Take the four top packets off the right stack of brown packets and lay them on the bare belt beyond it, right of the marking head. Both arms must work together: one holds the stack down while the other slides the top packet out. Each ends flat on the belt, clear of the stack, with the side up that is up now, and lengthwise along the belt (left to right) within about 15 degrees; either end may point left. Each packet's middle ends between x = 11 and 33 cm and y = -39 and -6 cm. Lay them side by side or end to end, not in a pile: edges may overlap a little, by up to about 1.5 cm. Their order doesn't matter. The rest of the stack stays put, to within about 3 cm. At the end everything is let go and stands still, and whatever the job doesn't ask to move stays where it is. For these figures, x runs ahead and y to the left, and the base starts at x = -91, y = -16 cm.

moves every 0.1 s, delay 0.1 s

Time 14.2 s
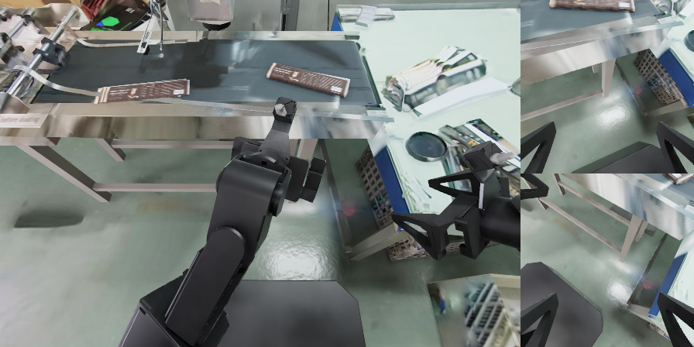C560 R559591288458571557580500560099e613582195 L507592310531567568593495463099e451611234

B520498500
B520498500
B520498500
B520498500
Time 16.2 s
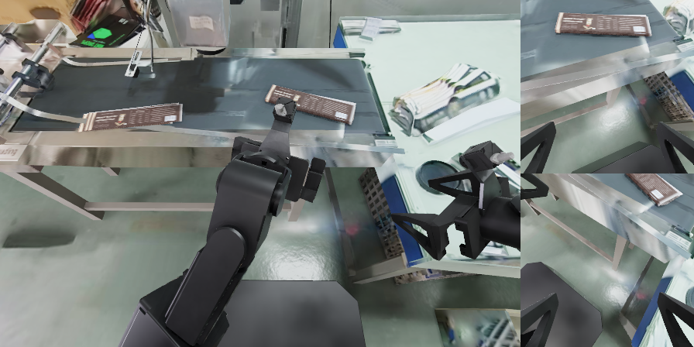C559 R564590287458571557580500560099e618580193 L512591308531567568593495463099e456610232

B520498500
B520498500
B520498500
B520498500
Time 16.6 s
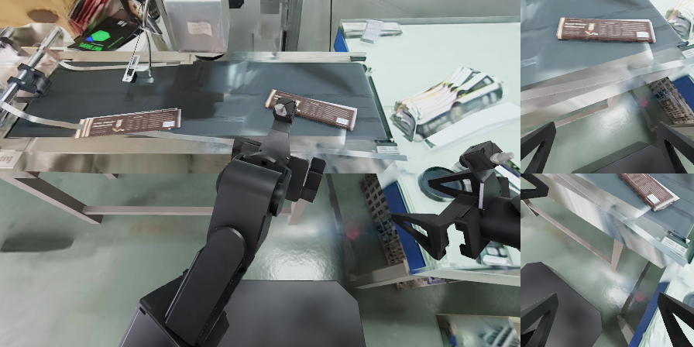C560 R562589290457571556579500561099e618580197 L510590311530567568593495464099e455609234

B520498500
B520498500
B520498500
B520498500
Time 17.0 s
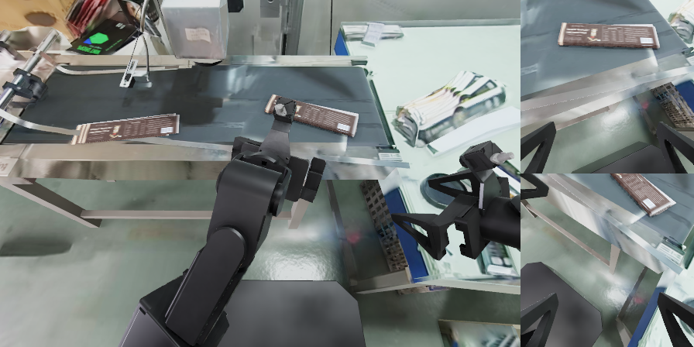C560 R563590292457571556579500561099e618581199 L510591313530567568593495464099e455610236

B520498500
B520498500
B520498500
B520498500
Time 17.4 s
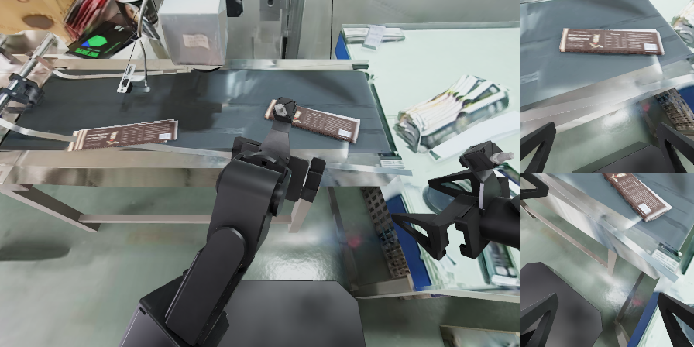C560 R562588288458571556580500560099e617579195 L510590310530567568593495463099e454609233

B520498500
B520498500
B520498500
B520498500
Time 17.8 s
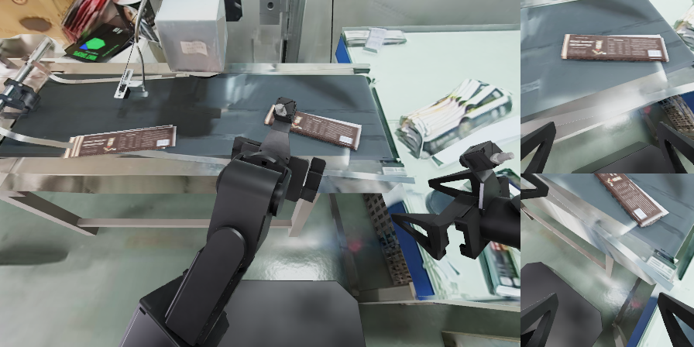C560 R563589289457571556580500561099e618579196 L511590310530567568593495464099e455609233

B520497500
B520497500
B520497500
B520498500
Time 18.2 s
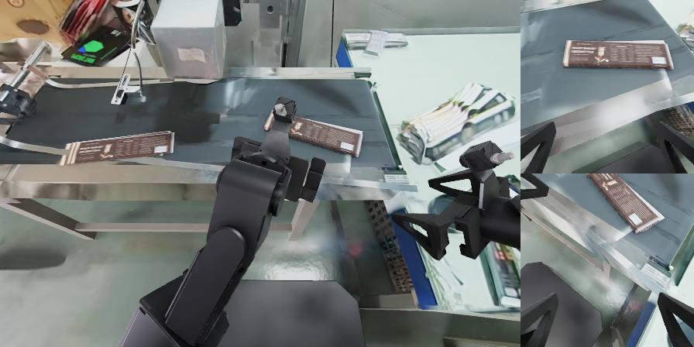C560 R563589292458571556580500560099e618580199 L511591314531567568593495463099e455609237

B520498500
B520498500
B520498500
B520498500
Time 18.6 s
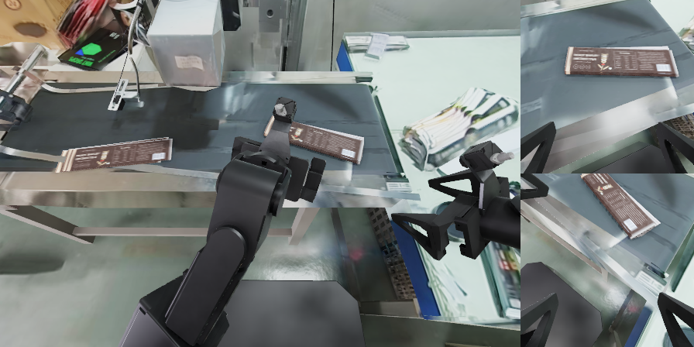C560 R565592288457571556579500561099e621583195 L513593309530567568593495464099e458612232

B520498500
B520498500
B520498500
B520498500
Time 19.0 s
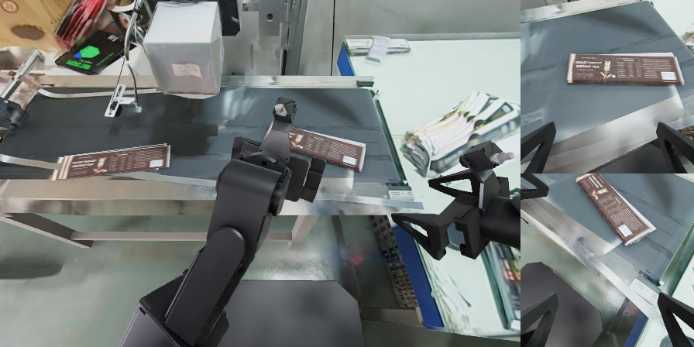C560 R562589289457571556579500561099e617580196 L510591310530567568593495464099e454609233

B520498500
B520498500
B520498500
B520498500
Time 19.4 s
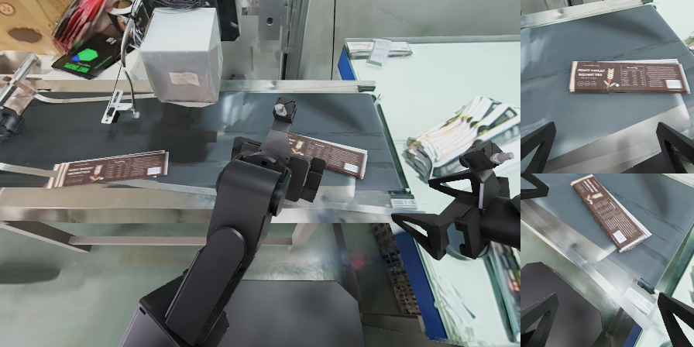C560 R564588290458571556580500560099e619578196 L512589311530567568593495463099e456608235

B520498500
B520498500
B520498500
B520498500
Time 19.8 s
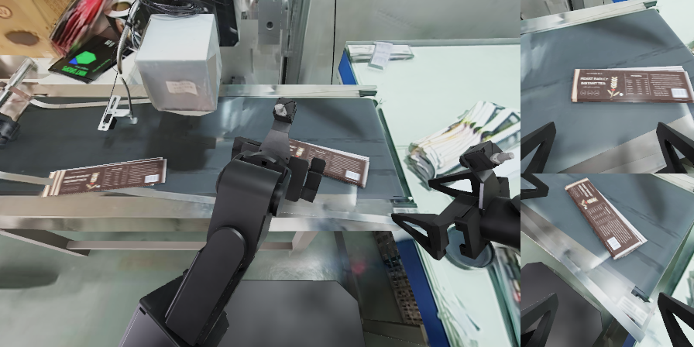C560 R559588290457571556580500561099e615578197 L507589311530567568593495464099e452608234

B520498500
B515498500
B510498500
B506498500
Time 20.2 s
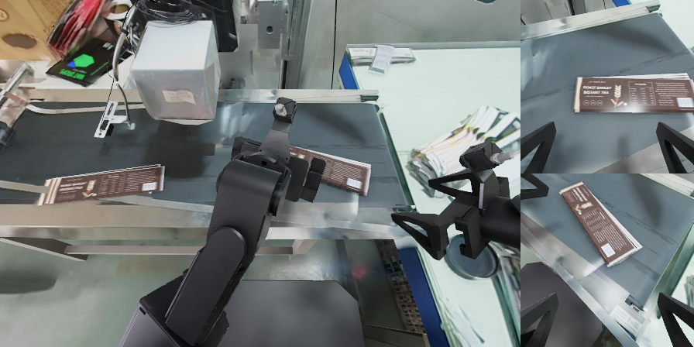C560 R563589289458571556580500560099e618579196 L511590310530567568593495463099e455609233

hold
hold
hold
hold
R500502505499496499480 L501503505501500499500
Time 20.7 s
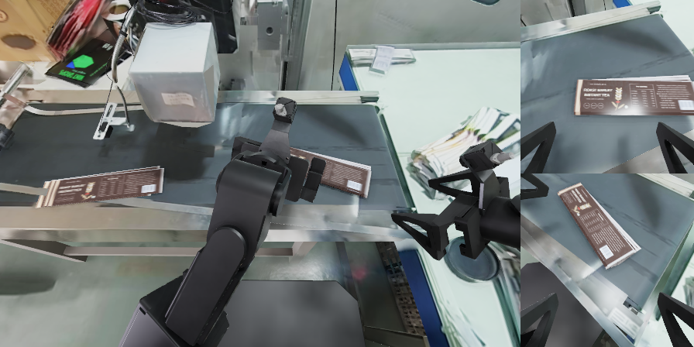C559 R564587291458571556580500560099e620578198 L512589312530567568593495463099e456607235

R500505510498491498480 L502506511502500499500
R504509520497487496489 L502513518502500500500
R505515524496484495500 L502517524503499500500
R506518526496483494500 L500518527504498500500e487497515
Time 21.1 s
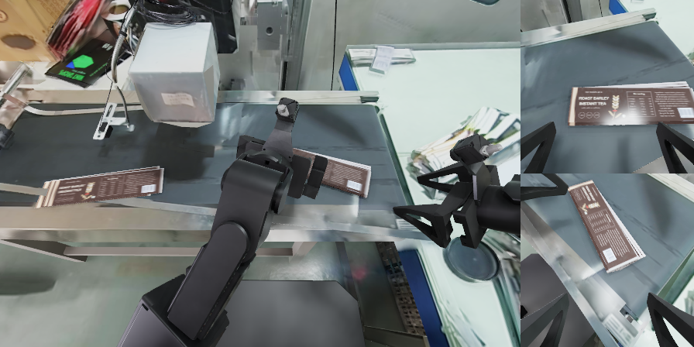C559 R563588294451573548569498572078e625575206 L515591316533562571592494462099e455607236

R506518525495484495500 L501519525503499500500e486496516
R505512518496492497500 L500513515502500502500
R505512516496493497500 L502510508
R501513512496489497500 L503507507501500500500
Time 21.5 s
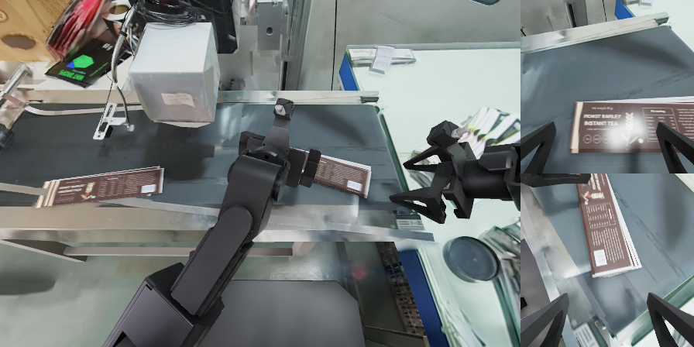C559 R564593301447577535553498585078e631571221 L515596324532559574593495464099e452607240

R505511518497491496500 L502508507501500500500e493497507
R505507512498496497500e506489519 L501505505e492497509
R503507507498496498500e505490515 L500504503
R503508505498494497500 L501505502
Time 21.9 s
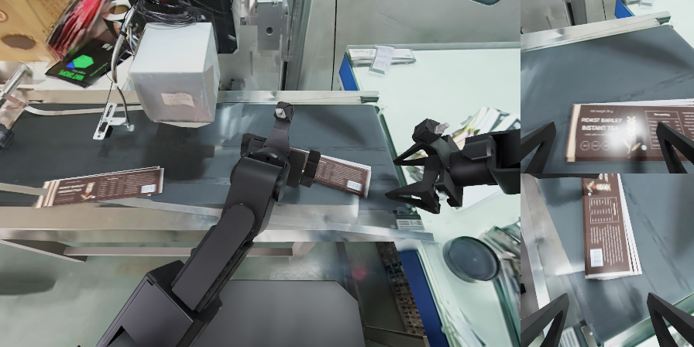C559 R564597305447580526542499591078e632569230 L515599325532558574593494464099e450606241

R503507509498495499500 L501507501
R501505506498497500500 L500507500
R501507504 L500508500
R500507502 L500509499e493498502
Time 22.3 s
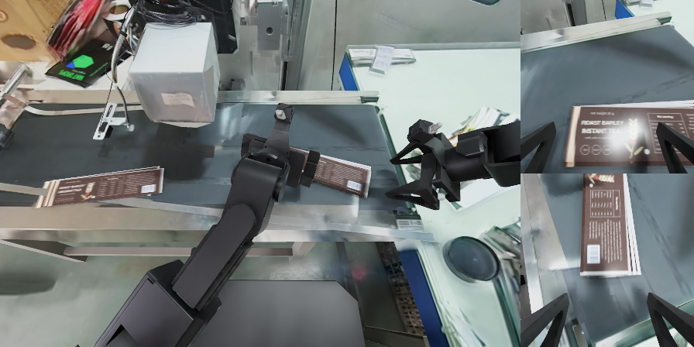C559 R565599307446582522537499593078e633567234 L515600326533557575593495464099e450606241

R500508502 L500511498e492498502
R500508501 L500509499
R498505500 L501504500
R498504500 L501502500
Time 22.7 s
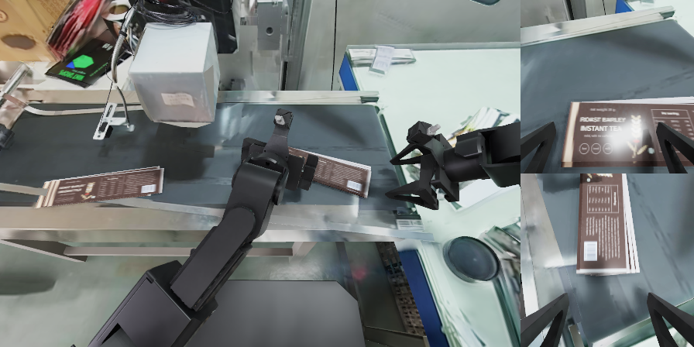C559 R566600308447582522537499593078e632568234 L515603326532558575593495464099e448606241

R498504500
R498504500
R498503500
R498503500
R498502500
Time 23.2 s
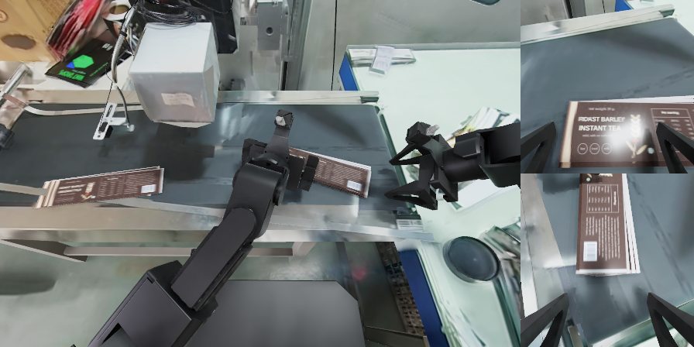C559 R566601308447582522537499593078e632568234 L516604325533558574593495464099e448606241

hold
hold
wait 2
L500501500
L499503500
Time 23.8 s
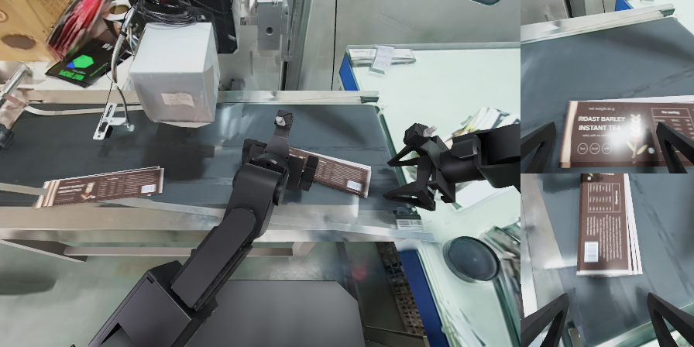C559 R565601307447582521536500593078e632568234 L516604326533558574593495464099e448606241

L499505500
L499506499
L499504499
L499502499
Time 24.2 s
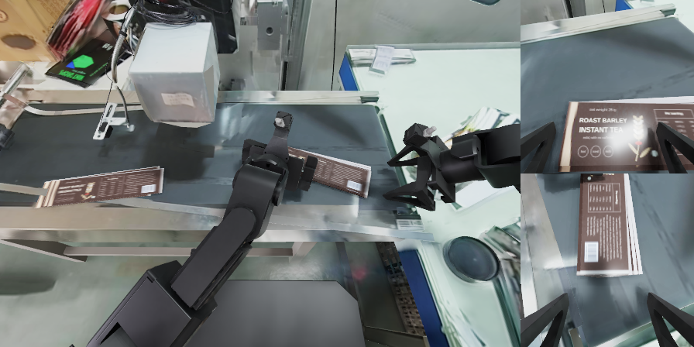C559 R565601307447582521536500593078e632568234 L515605326533558575593495463099e447606241

hold
L500501498
L500501498
hold
L500502499
L500504499
L499504499
L499503498
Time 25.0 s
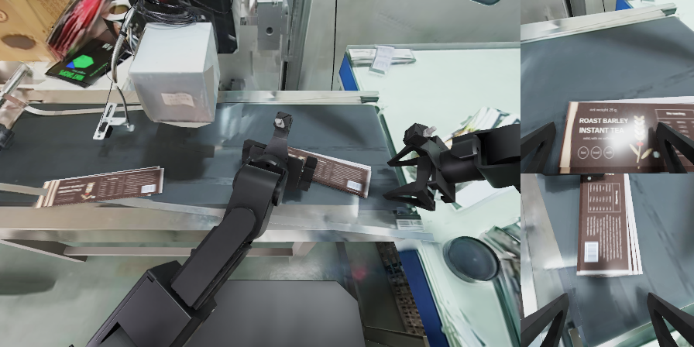C559 R565601307447582521536500593078e632568234 L515605326533558575593495463099e447606241

L499501498
L499501498
L499501498
hold
hold
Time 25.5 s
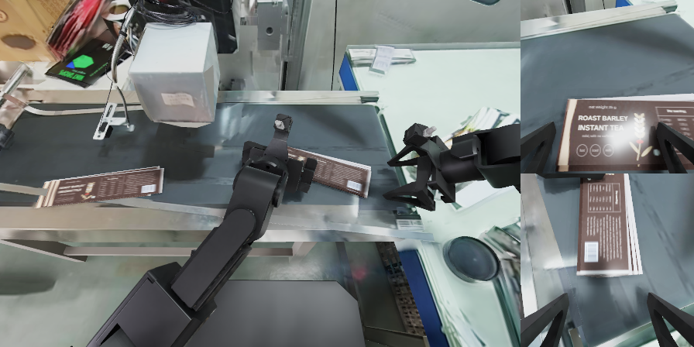C559 R565601307447582521536500593078e632568234 L515606326533558575593495464099e447606241

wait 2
L501493501
L501486502
L501479502
L501473502503500499500
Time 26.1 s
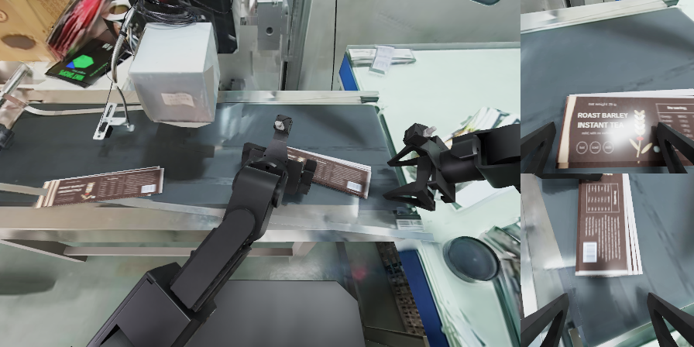C559 R565601307447582521536500593078e632568234 L515607324532561572593495463099e447606241

L501481505504500499500
L502491506504499499500
L502499505
L502501503
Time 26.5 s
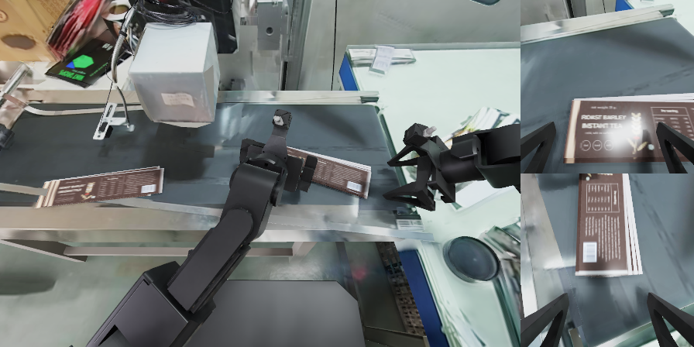C559 R565601307447582521536500593078e632568234 L515603325532559574593495464099e447606241

L502503502
L503504502e497498504
L502506501e497498503
L503506500
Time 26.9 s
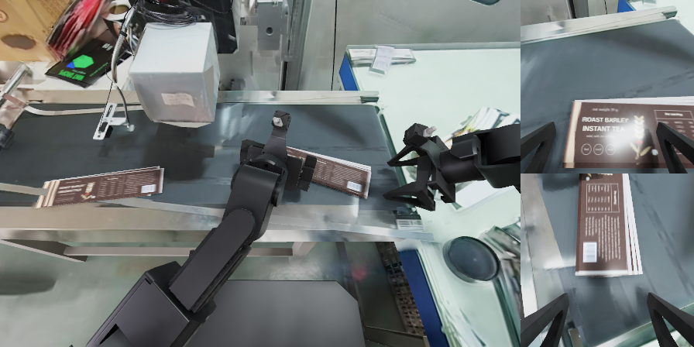C559 R565601307447582521536500593078e632568234 L515604325532558575593494465099e447606241

L501503502
L502502501
hold
hold
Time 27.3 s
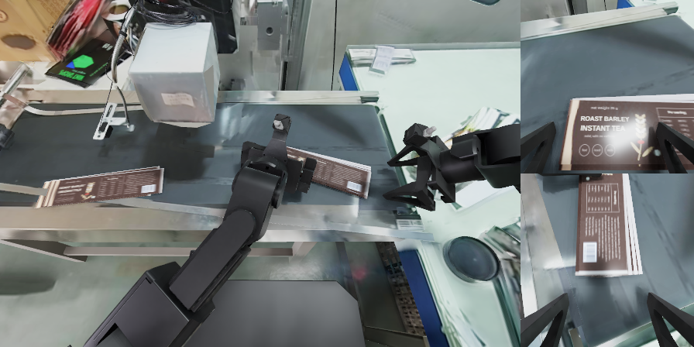C559 R565601307447582521536500593078e632568234 L515606325532558575593495465099e446606241

hold
hold
hold
hold
L501498501
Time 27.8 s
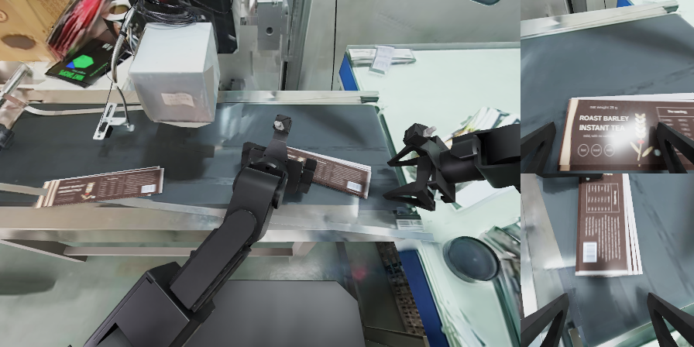C559 R565601307447582521536500593078e632568234 L515606325532558575593495464099e446606241

L500498501
L500498501500500500460
L500498500500500500460
L500498501501500500460
L500498500500500500460
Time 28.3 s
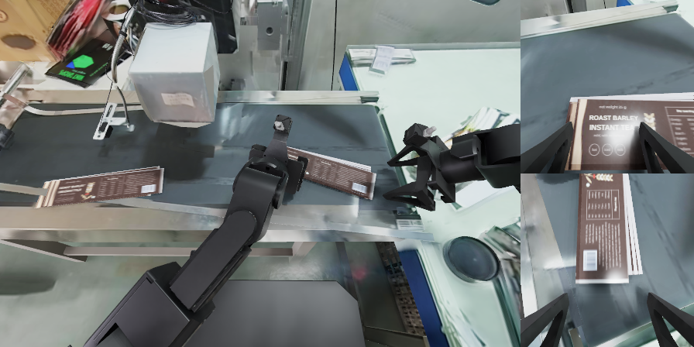C559 R565601307447582521536500593078e632568234 L515606325532558575593495464057e446606241

L500499500500500500463
L500498501501500500479
hold
hold
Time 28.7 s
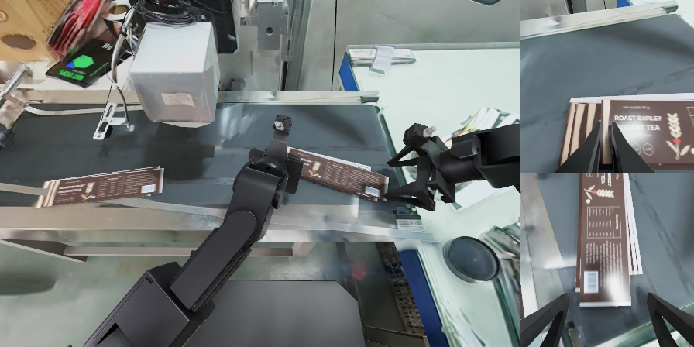C559 R565601307447582521536500593078e632568234 L515606325532558575593495464011e446606241

hold
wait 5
R501502499 L500495500
R501504499 L500491500
R502507498500499500500 L495492501501500504495
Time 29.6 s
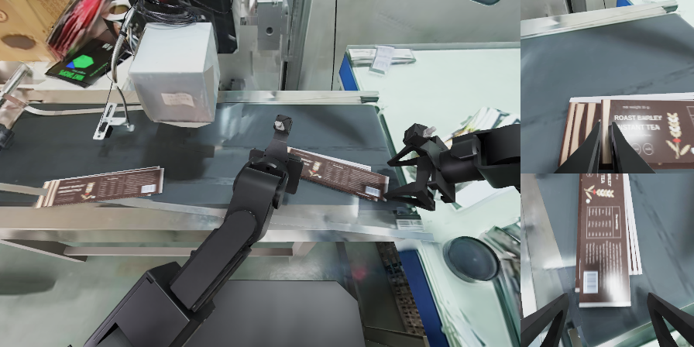C559 R565602308447582521536499593078e632568234 L515606325532559575593495464011e446606241

R502509497 L491493503504500507495
R503508497 L488494505505500508495
R502505498499500500500 L489495504504500508500
R502503499 L494494503503501506500
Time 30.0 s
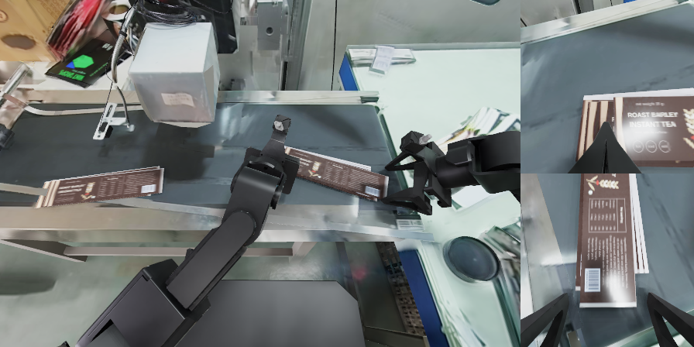C559 R565605306446582520535500594078e631569233 L511606326525559576593506465000e444605243

R502504501 L498496502502501502500
R501506501 L499499502
R501505500 L500502501
R502505499 L500505500
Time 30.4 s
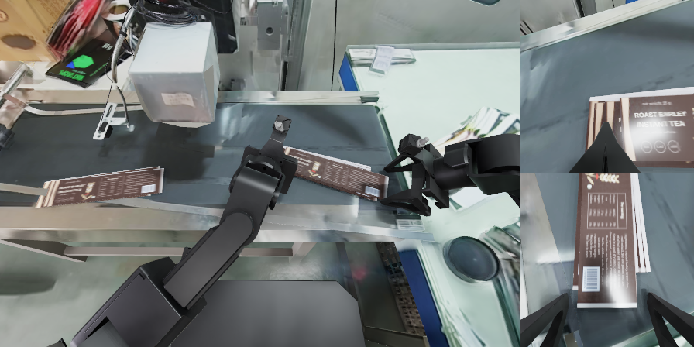C559 R566607307447582520534499594078e631570233 L510606327524558578593510464000e442605243

R502503500500500500495 L499505499
R501501500500500500495 L499504499
R501499500500501500492 L500502499
R502499501500501500492 L500502499
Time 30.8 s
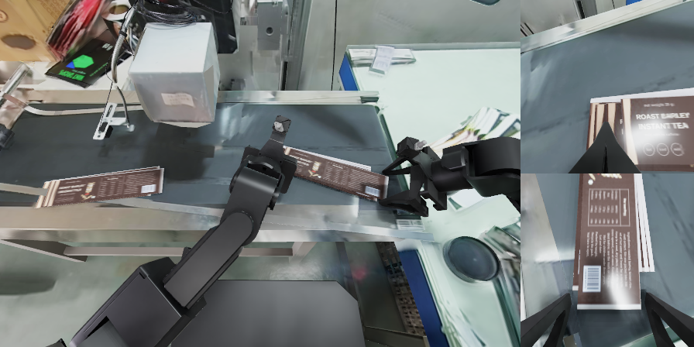C559 R566608306446582520534500594073e630571233 L510606327524557578593510464000e442605243

R501499500500500500492
R501499500500500500492
R501499500500500500492
R501499500500501500492
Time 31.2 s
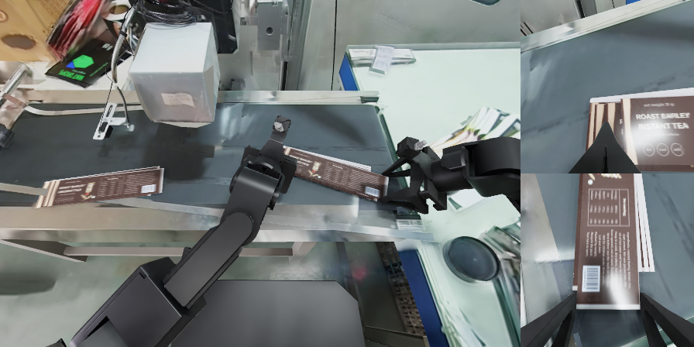C559 R566608306446582520534500594061e630571233 L510606327524557578593510464000e442605243

R501499500500501500492
R500500499500500500495
R500500498500499500495
R500500499500500500506
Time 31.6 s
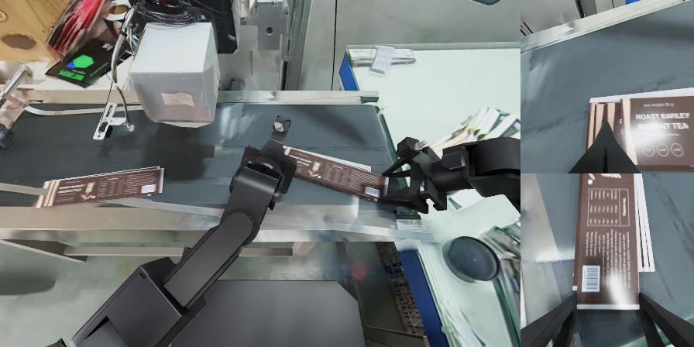C559 R566608306446582520534500594060e630571233 L510606327524557578593510464000e442605243

hold
hold
hold
hold
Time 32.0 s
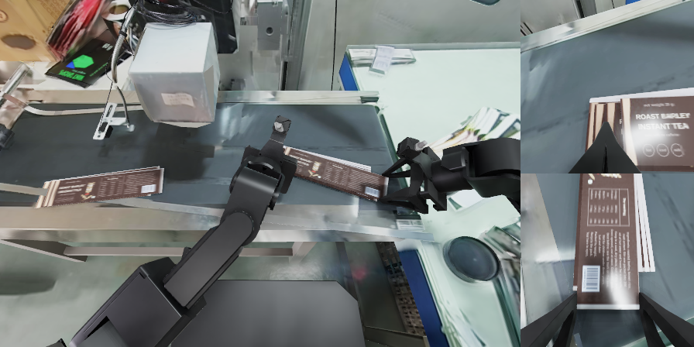C559 R566608306446582520534500594060e631570233 L510606327524557578593510464000e442605243

R504495499
R509491499
R511490511
R513488527
R509486541
R504488542
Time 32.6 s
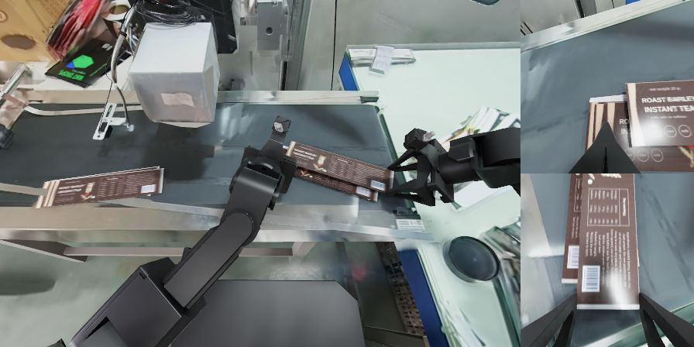C559 R569605311446582520534500594060e631569236 L510606327524557578593510464000e442605243

R501492539
R493493538500499501500 L501495500
R490493539499498501500 L501491500
R488491539500497501500 L501487502
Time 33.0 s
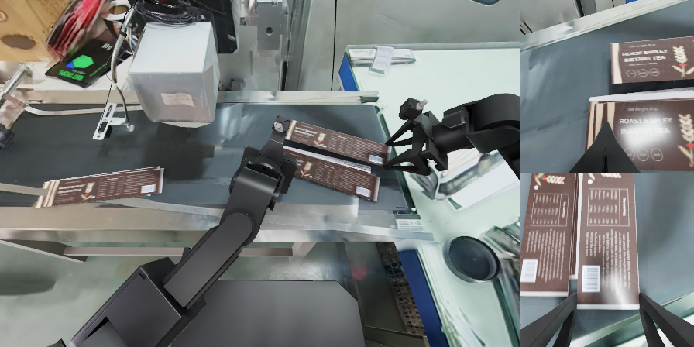C559 R569603325447583519533499594060e628568249 L510606327524558578593510464000e442605243

R486493538500497501500 L501485504
R483494535500496501500 L501484505
R480495534500496500500e483489540 L502482506503500499500
R477495532500496500500e482488539 L508480503503500497540
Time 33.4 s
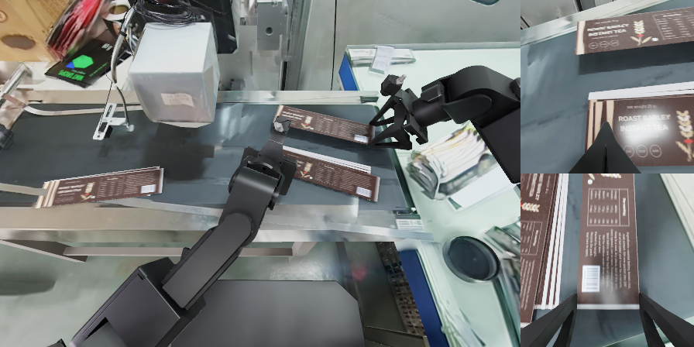C559 R562601338445582516527500596060e621568264 L510606325524561576593509464000e443605243

R477495530500495499500 L515478502502500494540
R474496529500495500500 L519478500502500492540
R470497526500495501500 L520479500502500491540
R471497524499496501500 L520483497501500491540
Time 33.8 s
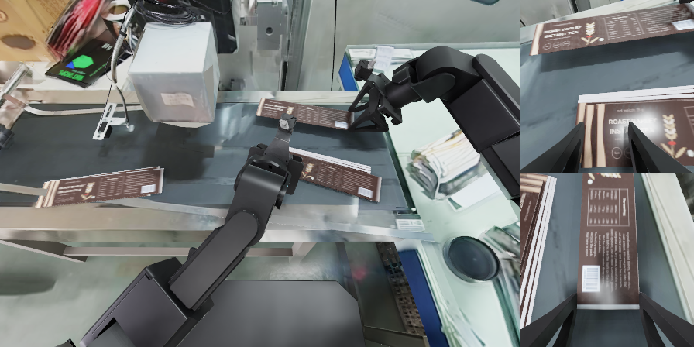C559 R553601348444582512520499598060e612566278 L514605324526561575593504464050e446605243

R471497522499496500500 L521485495500500491540
R469497521500495500500 L514486498501500494526
R466496518500495501500 L507486501503500497512
R466497516500496500500 L503487503503500498500
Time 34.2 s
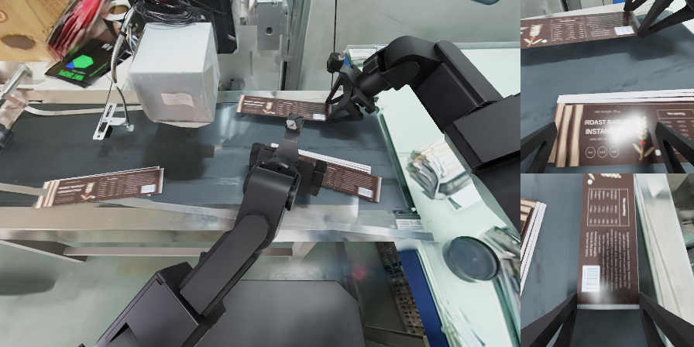C559 R540602356443582507512500599060e602564288 L519604322531561573593496464098e451606242

R466498512500495500500 L503487503503500498500e497497510
R466498509500495500500 L503487503503500498500e496497511
R470498508500496500500e480486518 L503486504504502499500
R478496506501497500500e487485514 L498487507504500500500
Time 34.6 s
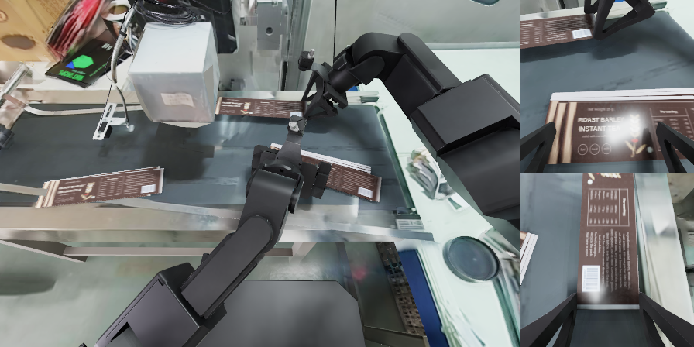C559 R526604359442582502505501600060e591563295 L520603321532561573593494464099e451606242

R488497506501498498500 L497491505
R488496505501498499500 L499496502
R485496503 L499497501
R486494503501498500500 L500498501
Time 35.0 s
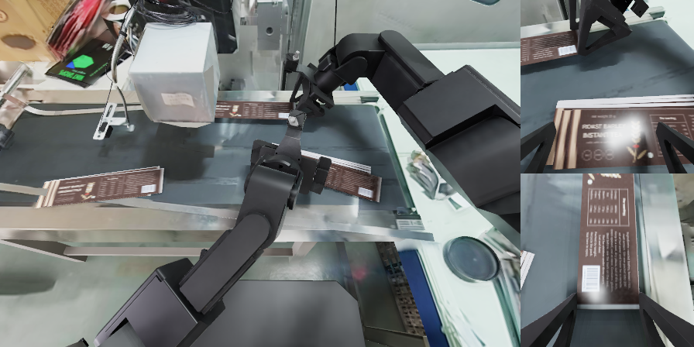C559 R520605359443582501502501600060e587561298 L520601322532559574593494464099e450606244

R491494504 L500498501e495497507
R497497505 Le495497507
R499499505e500489506
R500501504e501489506
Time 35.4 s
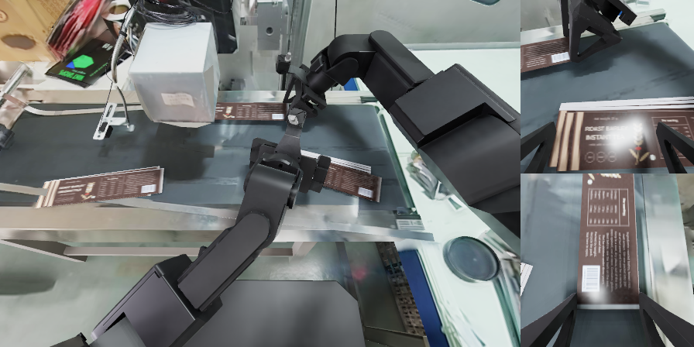C559 R516606359442582500501501600060e584561299 L520600323531558575593496464099e449605246

R504502504
R504498506
R504496505
R504495505
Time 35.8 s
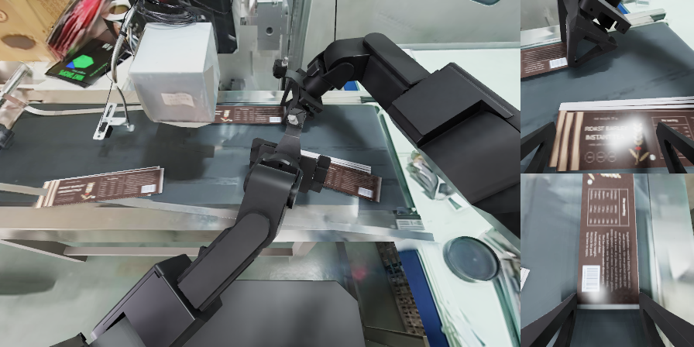C559 R515608359443582499500501600060e584560300 L520600323532558575593495464099e449605246

R503494505
R503494505
R503494505
R502495504
R502497502
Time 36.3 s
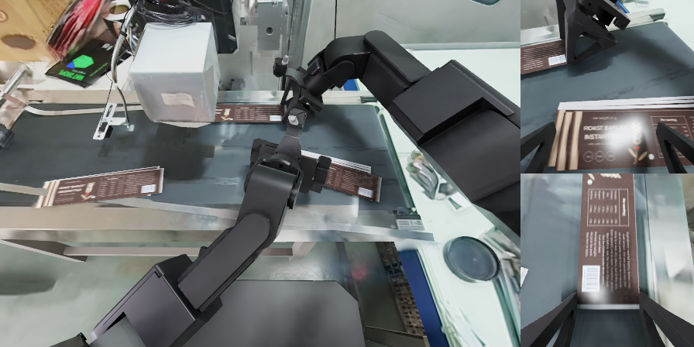C559 R516607359443582500500500600060e584559301 L520600323532558575593495464099e449605246

R502499501
R502499500
R502499501
hold
hold
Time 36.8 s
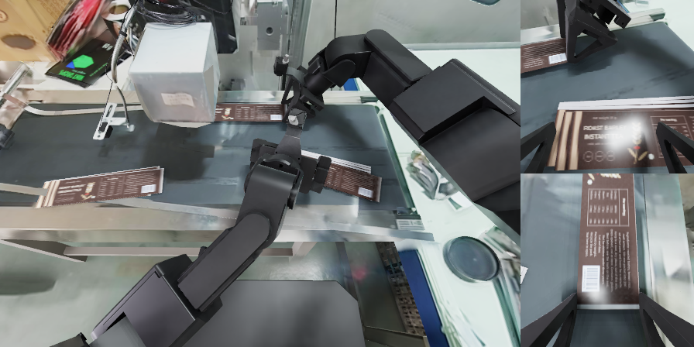C559 R516607360443582500500500600060e584559301 L520600323532558575593495464099e449605246

hold
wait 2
R500499500500499500514
R500499500500499500509 L500500500
R500497501500500500505 L500501499
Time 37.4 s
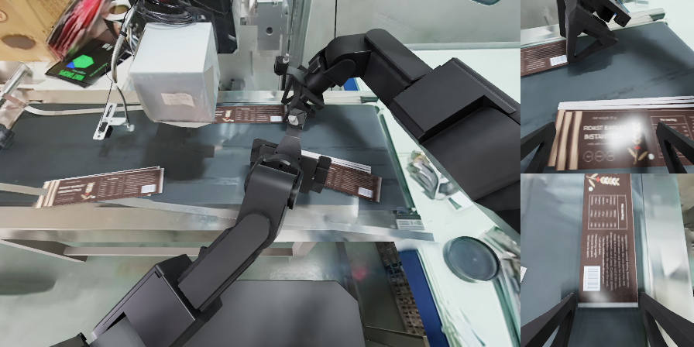C559 R516607360443582500500500600066e584558301 L520600323532558575593495464099e449605246

R499497499
R499489499 L500501498
R499482499 L500502498
R514485499501501501510 L500502498
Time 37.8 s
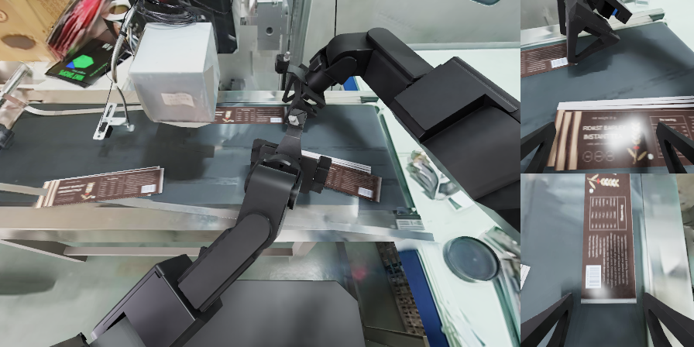C559 R517606360443582499501502600069e585558301 L520600323532558575593495464099e449605246

R526488497502502501510 L499503498
R533494496501503500506e530496489 L499503498
R532498491501503501500e531498485 L499503497499499500500
R530499486501502500500 L499503497
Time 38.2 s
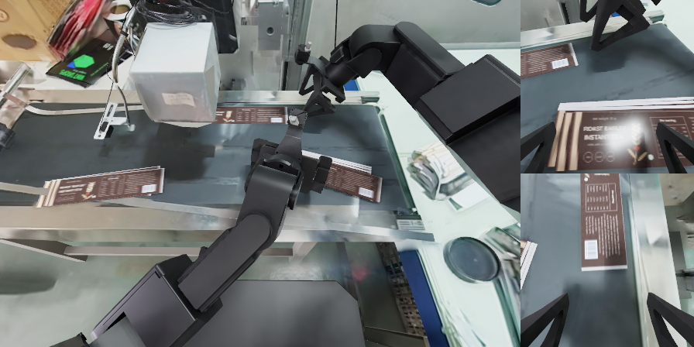C560 R530603358444583504508500600078e594558294 L521602321534558574592495462099e447607245

R524497484 L500504497e496499501
R524498482500501501500 L500503497e496498502
R524496481501502502500 L500502498
R525497480501502501500
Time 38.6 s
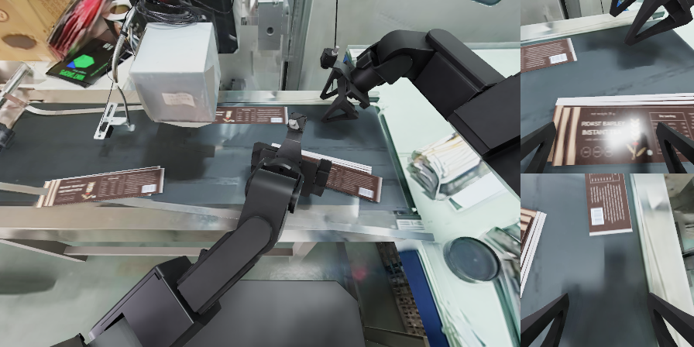C560 R541603353444583507513501599078e605558287 L521603319534558574592494462099e447607245

R524497477501502501500 L499500501
R522492476502502501500
R519493476501501502500 L499501500
R518494474502501501500 L499502500
